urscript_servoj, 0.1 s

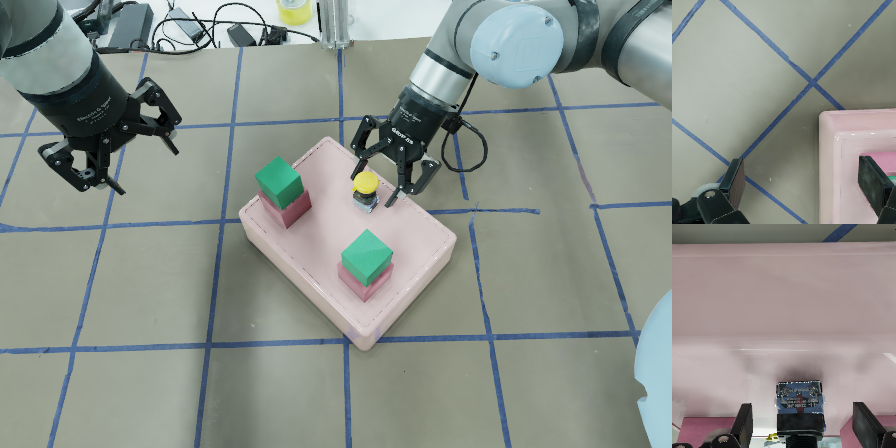R joints 95 -58 81 -84 -59 42, 534 -55 132, -47 48 -74, -71 -70 -1, 73. L joints -89 -92 -97 -81 90 -43, 502 247 272, 0 0 -100, 69 -72 0, 80. Camera 223 -15 692, 41 3 -91, -2 -100 -5
servoj([1.6584, -1.0165, 1.4160, -1.4664, -1.0331, 0.7261]) # right
rq_move(43) # right
servoj([-1.5587, -1.6015, -1.6948, -1.4077, 1.5731, -0.7481]) # left
rq_move(23) # left

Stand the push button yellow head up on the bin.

servoj([1.6404, -1.0178, 1.3472, -1.3784, -1.0370, 0.7036]) # right
rq_move(37) # right
rq_move(21) # left
